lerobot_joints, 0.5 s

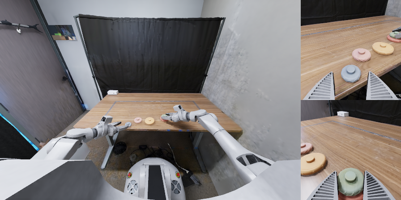R joints -70 -24 -11 -87 6 -30 43, 420 -108 37, 61 61 -50, 71 -71 0, 60. L joints 104 26 -16 -118 -12 36 -38, 295 256 50, 75 -43 -50, -50 -87 0, 76. Base. Camera -235 26 588, 87 1 -49, 0 -100 -1
{"right_j1.pos": -70.3, "right_j2.pos": -24.3, "right_j3.pos": -10.7, "right_j4.pos": -86.6, "right_j5.pos": 6.0, "right_j6.pos": -29.7, "right_j7.pos": 43.3, "right_grip.pos": 50, "left_j1.pos": 104.0, "left_j2.pos": 26.1, "left_j3.pos": -15.5, "left_j4.pos": -117.6, "left_j5.pos": -11.8, "left_j6.pos": 36.5, "left_j7.pos": -38.1, "left_grip.pos": 63, "forward.pos": 0.0, "left.pos": 0.0, "turn_left.pos": 0.0}

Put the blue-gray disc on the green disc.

{"right_j1.pos": -71.4, "right_j2.pos": -25.4, "right_j3.pos": -9.5, "right_j4.pos": -90.2, "right_j5.pos": 6.4, "right_j6.pos": -31.7, "right_j7.pos": 44.0, "right_grip.pos": 68, "left_j1.pos": 104.0, "left_j2.pos": 26.1, "left_j3.pos": -15.5, "left_j4.pos": -117.6, "left_j5.pos": -11.8, "left_j6.pos": 36.5, "left_j7.pos": -38.1, "left_grip.pos": 63, "forward.pos": -0.2, "left.pos": 0.0, "turn_left.pos": 0.0}
